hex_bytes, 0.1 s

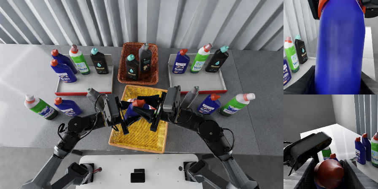R -7 485 201, -95 4 32, 32 22 92, 37. L -6 569 212, 94 6 33, 32 8 -94, 42. Camera 926, 1 90 44, 100 -1 0

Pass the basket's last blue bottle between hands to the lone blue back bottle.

7E680280780B7EA818FFF7FE801808800800800FFF
